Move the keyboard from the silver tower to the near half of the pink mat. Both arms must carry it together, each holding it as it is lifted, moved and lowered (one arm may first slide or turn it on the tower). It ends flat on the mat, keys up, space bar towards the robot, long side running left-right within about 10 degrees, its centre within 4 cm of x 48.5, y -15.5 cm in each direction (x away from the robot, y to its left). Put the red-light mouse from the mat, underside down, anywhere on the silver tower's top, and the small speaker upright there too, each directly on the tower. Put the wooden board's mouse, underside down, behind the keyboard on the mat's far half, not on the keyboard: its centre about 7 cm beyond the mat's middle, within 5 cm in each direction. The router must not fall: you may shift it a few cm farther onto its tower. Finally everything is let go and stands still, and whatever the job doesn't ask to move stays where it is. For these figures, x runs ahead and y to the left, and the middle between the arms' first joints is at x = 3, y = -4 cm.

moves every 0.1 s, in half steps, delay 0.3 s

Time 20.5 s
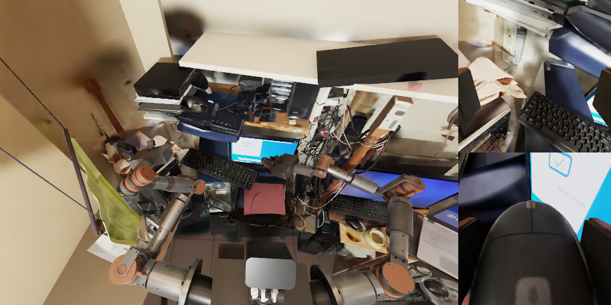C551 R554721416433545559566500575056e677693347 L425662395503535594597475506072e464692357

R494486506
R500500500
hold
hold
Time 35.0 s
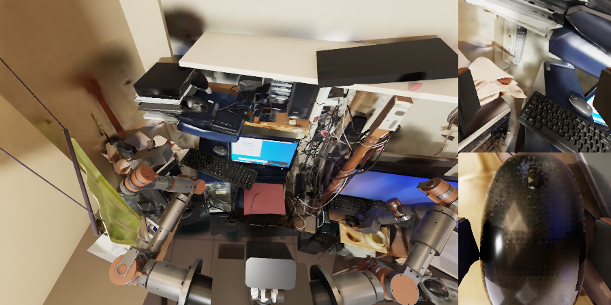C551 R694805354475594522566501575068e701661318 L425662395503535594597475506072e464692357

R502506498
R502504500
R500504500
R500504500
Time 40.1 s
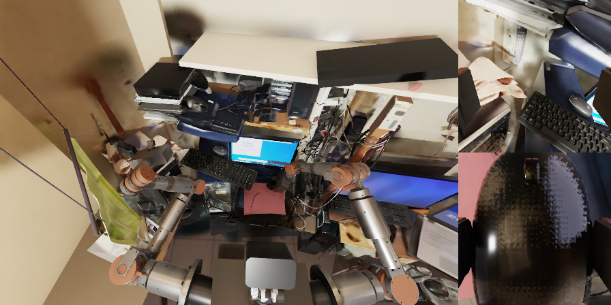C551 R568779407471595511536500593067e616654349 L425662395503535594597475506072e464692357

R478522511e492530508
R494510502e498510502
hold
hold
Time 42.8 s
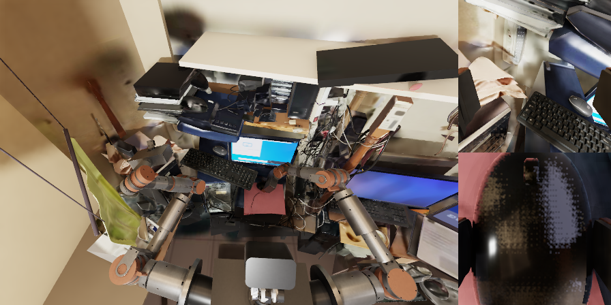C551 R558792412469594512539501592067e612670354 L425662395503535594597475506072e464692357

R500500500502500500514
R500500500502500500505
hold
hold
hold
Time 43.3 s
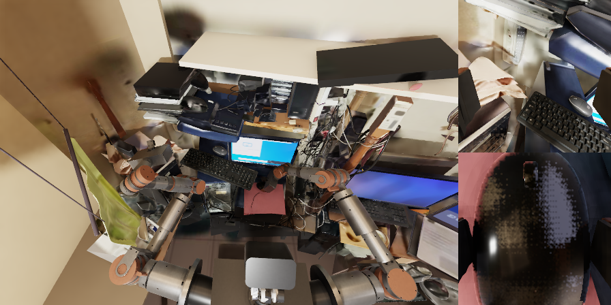C551 R558792413469594514539500592071e611670354 L425662395503535594597475506072e464692357

hold
R500476500
R500450500
R500442502
R500442502
R500466502
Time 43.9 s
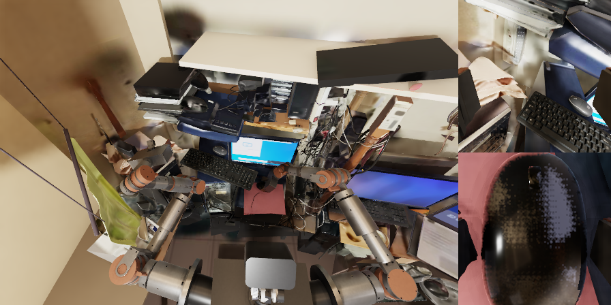C551 R558788413469594513538499592071e612668353 L425662395503535594597475506072e464692357

R500490502
hold
hold
hold
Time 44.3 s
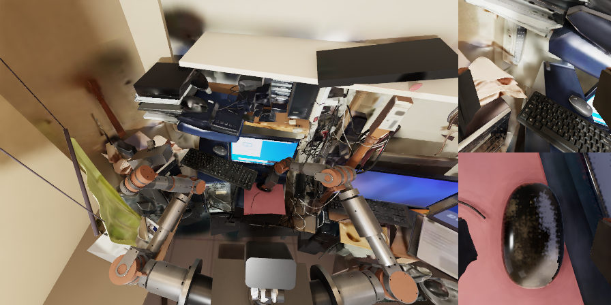C551 R558779413469594514538499592071e612660351 L425662395503535594597475506072e464692357

R500488490514494501500
R499476478528486503500
R503468472530484501500
R503468472530484501500
R501470472532484502500
R501472470532486500500
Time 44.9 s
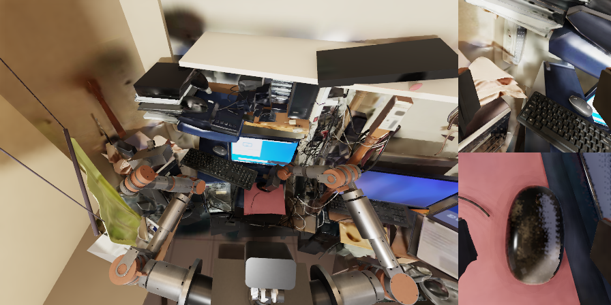C551 R558776410466591524533487594071e611653347 L425662395503535594597475506072e464692357

R503472472530486501500
R503472472530484501500e456478462
R503474470532484500500
R501472472532486502500
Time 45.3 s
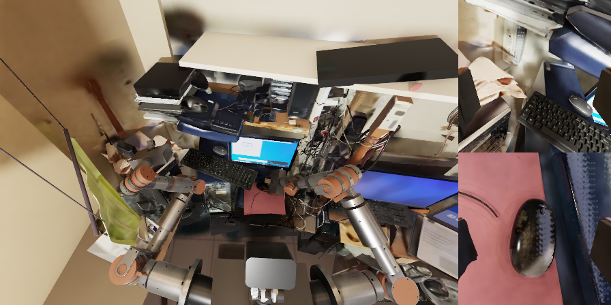C551 R558770404460582542523465591071e601643338 L425662395503535594597475506072e464692357

R499474472530486501500
R499474472530484501500e504498500
R495474472530484501500e523502515
R493474474528488505500
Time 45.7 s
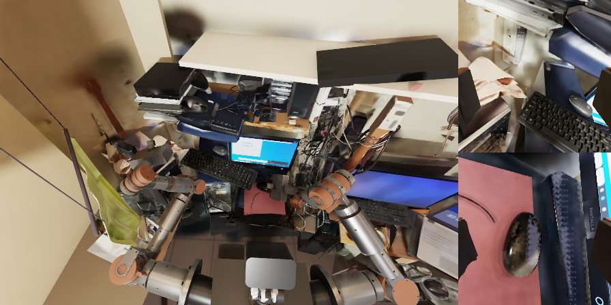C551 R557763399453568556514443581071e592640331 L425662395503535594597475506072e464692357

R489472471530486503500
R484470465530486501500e511512516
R476466467530484503500e523512523
R473462469530486505500
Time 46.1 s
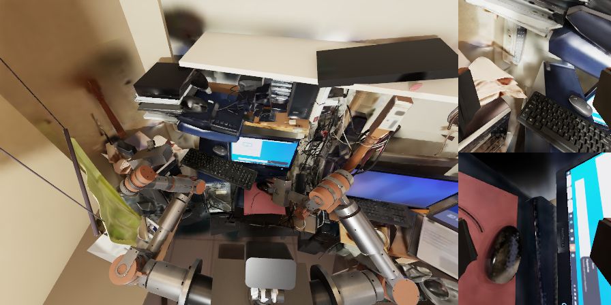C551 R556756393445552565506425566071e592641332 L425662395503535594597475506072e464692357

R470466467530486503500
R466466468528484503500e517520523
R469466469530484501500e531520531
R471464471530486505500
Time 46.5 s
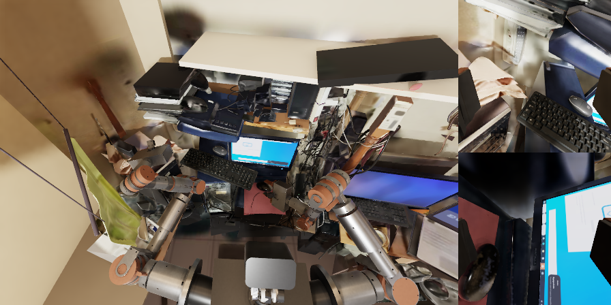C551 R549746386435532569501410543071e592645335 L425662395503535594597475506072e464692357

R468466467528486503500
R468466467530486501500e511524520
R469464469530484503500e525524529
R473464473528486505500
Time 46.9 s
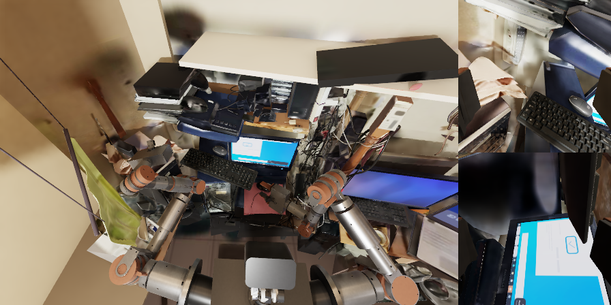C551 R542738379427514566499402520071e593650339 L425662395503535594597475506072e464692357

R483482483516492501500
R496500494e510506508
Re514504509
hold
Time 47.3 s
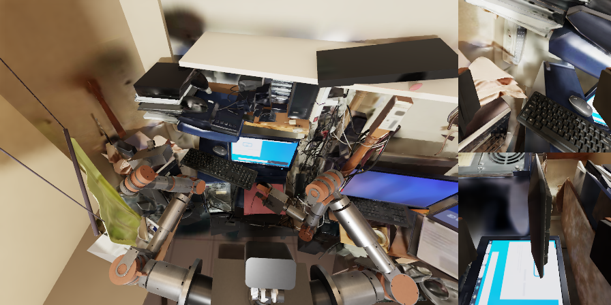C551 R536731373420501560499400500071e593654341 L425662395503535594597475506072e464692357

hold
hold
L496504502500498502500e500504500
L488514509498496508500e500520502
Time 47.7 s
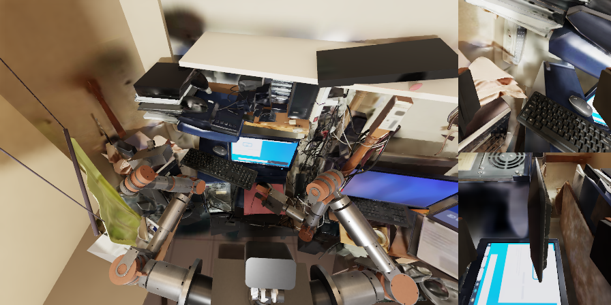C551 R536731373420501560499400500071e594654341 L425662395503535594597475506072e464693357

L477530515497492514500e498538502
L463546520495488520500e498558500
L451558522491484528500e496576498
L443570521490482537500e494592492
L435578517486482545500e491606484
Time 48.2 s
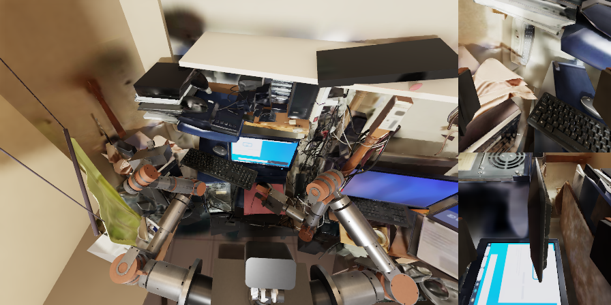C551 R536731373420501560499400500071e594654341 L421666397496536593598483511072e464698357

L426584509482480553500e487616477
L422584500479480559500e484626465
L421582488473480565500e480630451
L423574478471482571500e477632437
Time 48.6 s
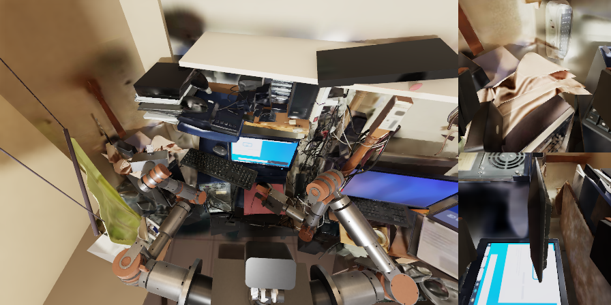C551 R536731373420501560499400500071e594654341 L407680401471538588596515525072e462718355

L430564469466486576500e472632421
L440554463462488580500e468624409
L454542460460490584500e465620394
L470532459456492584500e462608382
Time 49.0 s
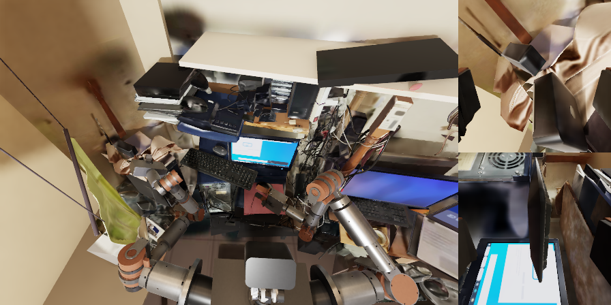C551 R536731373420501560499400500071e594654341 L389696398440530574569566528072e458746343

L488522461454496584500e462594376
L506518466454498584500e460582366
L523518471454500584500e457568360
L539518478454504582500e457552360
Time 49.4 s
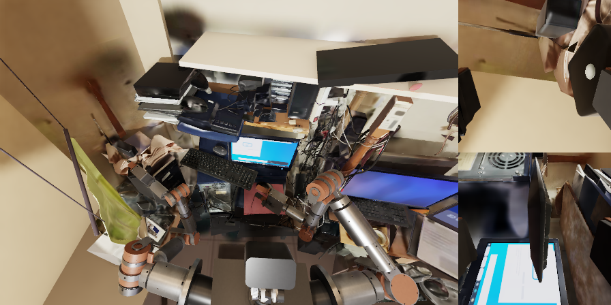C551 R536731373420501560499400500071e594654341 L380702389423505564510599504072e450770320

L551520484456506576500e460536366
L559524485459508572500e464522372
L565528487463510568500e466512377
L564534489467508560500e469502389
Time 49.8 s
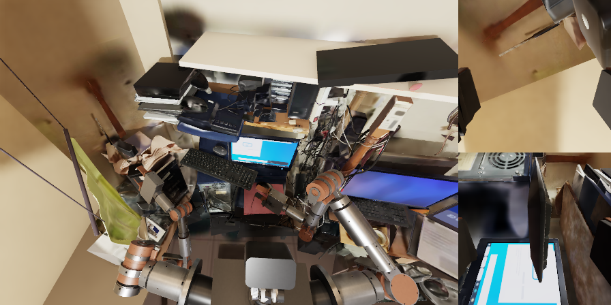C551 R536731373420501560499400500071e594654341 L388704383432476569442576469072e440783288

L562536491472508551500e472496405
L556534491476510543500e476492419
L546530490480508535500e481490435
L532524493487506525500e488492453
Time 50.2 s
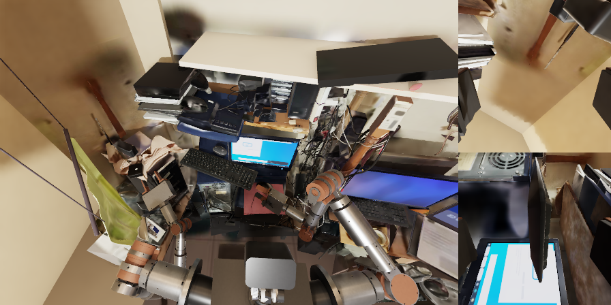C551 R536731373420501560499400500071e594654341 L401709381449467580416537461072e434785267

L518514497493504512500e493494472
L506506498e498498490
hold
hold
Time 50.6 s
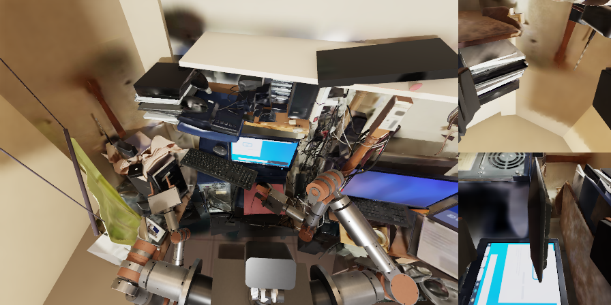C551 R536731373420501560499400500071e594654341 L410714380462467586408511463072e431784254

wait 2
L502494502500500506500e496500502
L512480507501498524500e498502508
L525468515500494546500e503502514
L535466524495492564500e505504522
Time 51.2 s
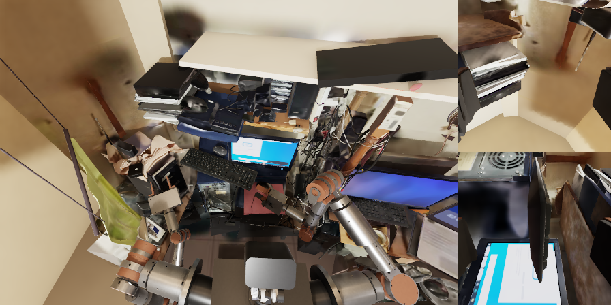C551 R536731373420501560499400500071e594654341 L411714380463467587407509464072e431784254

L548474534492490576500e507504526
L556492545488490585500e509504530
L557518557482488591500e507504532
L549544562478488587500e507504532
